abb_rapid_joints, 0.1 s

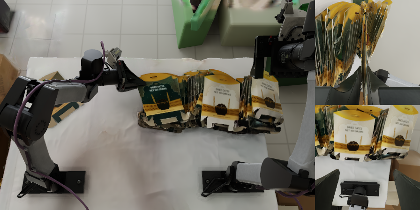R joints -10 84 110 -87 -6 -10, 274 -346 325, 49 2 -87, 3 -100 -1, 87. L joints -22 114 52 34 50 -70, 344 9 100, 24 -92 -30, 12 -28 95, 7. Camera -32 -33 898, 34 -2 -94, 0 -100 2
T_ROB_R: MoveAbsJ [-10.4,84.4,110.1,-86.9,-6.3,-10.3], vmax, fine, tool0;
T_ROB_R: g_MoveTo 87.0;
T_ROB_L: MoveAbsJ [-21.8,114.4,52.4,33.9,49.8,-70.1], vmax, fine, tool0;
T_ROB_L: g_MoveTo 7.5;

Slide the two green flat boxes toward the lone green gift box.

T_ROB_L: MoveAbsJ [-16.2,110.3,52.6,27.4,55.6,-64.9], vmax, fine, tool0;
T_ROB_L: g_MoveTo 0.0;
